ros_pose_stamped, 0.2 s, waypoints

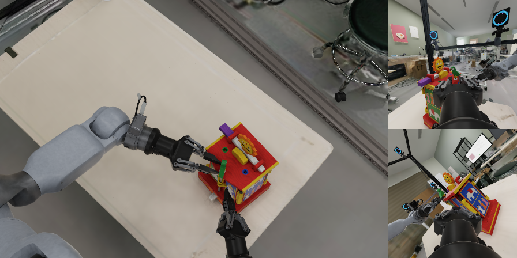R 416 213 152, 57 82 -7, 56 -44 -70, 0. L 431 256 209, 44 -89 -9, -90 -45 0, 23. Camera 106 -6 1335, 28 31 -91, 74 -67 0
right_pose: {position: {x: 0.4163, y: 0.2127, z: 0.1521}, orientation: {x: -0.728, y: -0.069, z: -0.437, w: 0.523}}
right_gripper: {position: 0.0000}
left_pose: {position: {x: 0.4307, y: 0.2563, z: 0.2091}, orientation: {x: 0.629, y: -0.389, z: 0.572, w: 0.355}}
left_gripper: {position: 0.0230}

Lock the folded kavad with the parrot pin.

right_pose: {position: {x: 0.4033, y: 0.2099, z: 0.1527}, orientation: {x: -0.728, y: -0.069, z: -0.436, w: 0.525}}
left_pose: {position: {x: 0.4238, y: 0.2699, z: 0.2116}, orientation: {x: 0.628, y: -0.389, z: 0.573, w: 0.355}}
left_gripper: {position: 0.0240}
